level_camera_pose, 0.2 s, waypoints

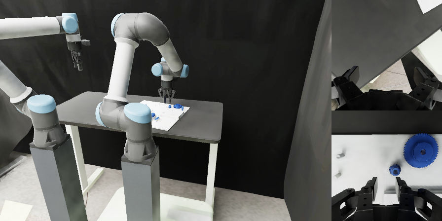R 6 525 1439, 0 100 -1, 91 0 -42, 29. L -531 258 1304, -1 100 3, 56 3 -83, 85. Camera 585, 0 38 92, 100 1 0
R502631610500600499591500458029 L367565576499600503556503417085

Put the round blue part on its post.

R504631611500600500591500458029
